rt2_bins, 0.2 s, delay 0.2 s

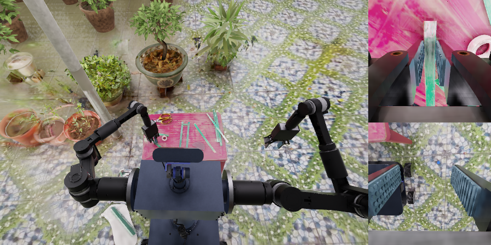R 301 -491 323, 1 3 -100, 0 -100 -3, 61. L 460 223 39, -9 -8 -99, 72 -69 -1, 14. Camera -198 -40 1317, 54 4 -84, 3 -100 -2

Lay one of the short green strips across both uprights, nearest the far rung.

0 128 128 128 128 128 128 62 137 117 141 128 127 144 222
